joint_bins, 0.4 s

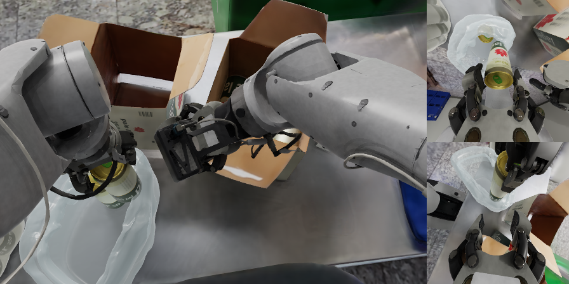R joints 65 -88 -70 -95 -7 -40 -38, 402 43 289, -7 75 -65, 92 30 25, 59. L joints 103 82 -113 -98 -98 37 -55, 389 139 299, 1 0 -100, 30 -95 0, 61. Camera 180 7 912, 35 -4 -94, -12 -99 0

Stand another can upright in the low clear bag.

123 128 128 148 98 113 121 124 131 136 136 122 85 142 159 69
